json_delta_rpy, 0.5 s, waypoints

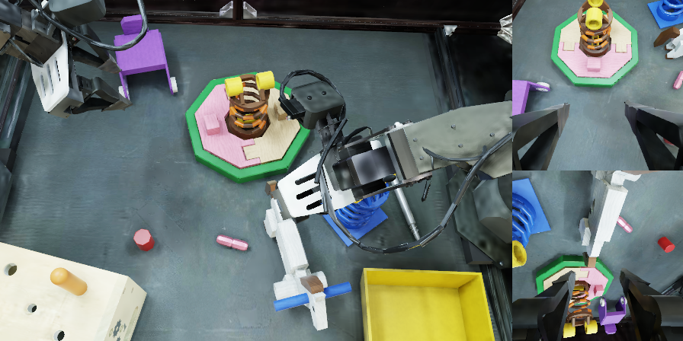R -38 -94 158, 20 33 -92, -48 86 20, 49. L 101 158 207, 20 -62 -76, -95 -31 1, 50. Camera -261 -11 699, 44 -4 -90, 1 -100 5

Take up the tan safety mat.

{"right": {"position": {"x": 70.2, "y": -8.5, "z": -8.5}, "rotation": {"roll": 12.0, "pitch": -22.9, "yaw": 23.0}}, "left": {"position": {"x": 0.0, "y": 0.0, "z": -0.1}, "grip": 0.85}}
